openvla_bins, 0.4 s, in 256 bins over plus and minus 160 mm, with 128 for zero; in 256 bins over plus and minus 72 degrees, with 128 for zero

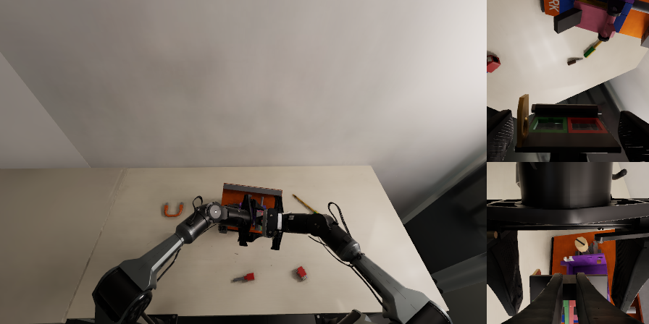R 57 201 724, -68 15 71, 11 -95 31, 12. L 55 209 748, 71 29 64, 10 -94 32, 84. Camera 926, 2 -67 -74

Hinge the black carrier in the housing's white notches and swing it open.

128 128 128 128 128 128 0 128 128 128 128 128 128 216
